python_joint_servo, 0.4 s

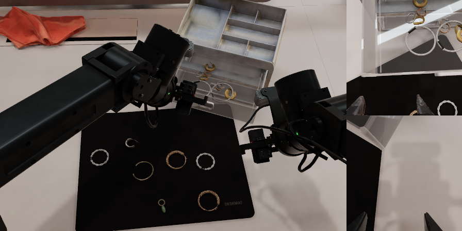R joints 16 88 64 -42 3 5, 343 -212 101, 38 7 -92, 18 -98 0, 51. L joints -37 118 108 -44 -12 -14, 436 -8 153, 55 -20 -81, -35 -94 -1, 50. Camera 0 -13 713, 56 -1 -83, -2 -100 -1
right.servo_j([0.283, 1.535, 1.119, -0.734, 0.047, 0.093])
right.gripper.move(0.051)
left.servo_j([-0.651, 2.065, 1.883, -0.769, -0.212, -0.251])
left.gripper.move(0.050)

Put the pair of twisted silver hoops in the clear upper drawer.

right.servo_j([0.456, 1.631, 1.093, -0.599, 0.105, 0.215])
right.gripper.move(0.050)
left.servo_j([-0.590, 1.885, 1.571, -0.669, -0.155, -0.199])
